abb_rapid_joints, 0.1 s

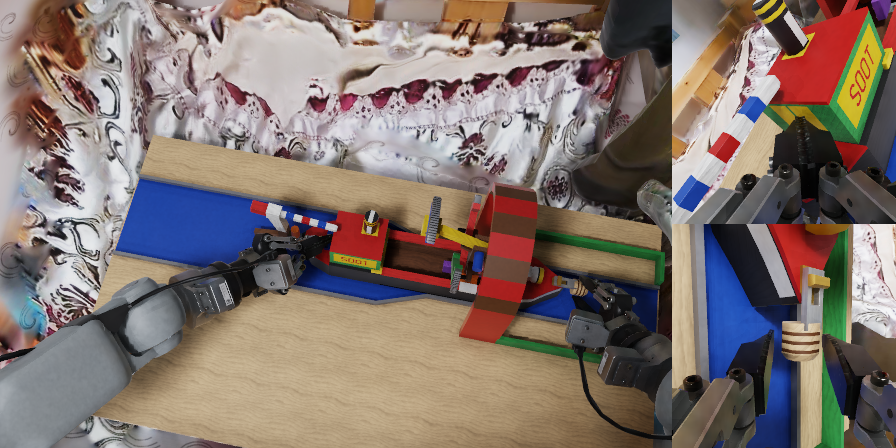R joints 18 9 -85 115 15 -23 -1, 496 -294 179, 72 16 -68, 70 -14 70, 34. L joints 9 -33 55 -91 -29 -16 9, 559 83 204, 55 -76 -35, -79 -34 -51, 0. Camera 106 59 1290, 40 1 -92, 3 -100 0
T_ROB_R: MoveAbsJ [17.6,9.2,-85.1,115.3,15.1,-23.4,-0.9], vmax, fine, tool0;
T_ROB_R: g_MoveTo 34.5;
T_ROB_L: MoveAbsJ [9.3,-32.7,55.3,-90.7,-29.3,-16.0,9.3], vmax, fine, tool0;
T_ROB_L: g_MoveTo 0.0;

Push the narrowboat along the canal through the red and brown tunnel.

T_ROB_R: MoveAbsJ [17.9,8.2,-85.0,116.3,14.8,-23.7,-1.3], vmax, fine, tool0;
T_ROB_R: g_MoveTo 35.4;
